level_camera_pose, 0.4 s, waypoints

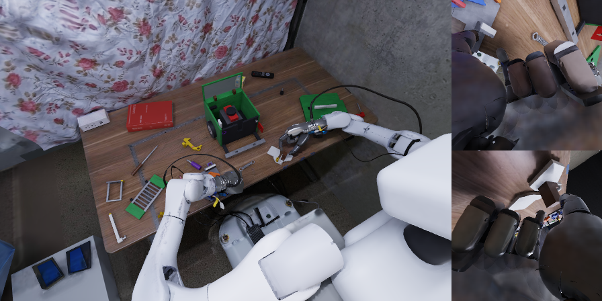R 287 916 540, -34 70 -62, 85 -6 -53, 32, tips -64 -141 232, -63 -182 231, -25 -142 141, -5 -144 132, 11 -151 128. L 8 919 355, -27 87 41, 87 3 50, 34, tips -72 142 216, -72 188 220, -35 149 126, -22 154 116, -3 163 109. Camera 963, 0 86 51, 100 0 0
R572729385466570438585494447032t500500500i500500500m500500500r500500500l500500500 L502730339473587541587503550034t500500500i500500500m500500500r500500500l500500500

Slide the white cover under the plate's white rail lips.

R571731383466570438584494447034t500499500i500501500 L502730339473587541587503550036i500499500
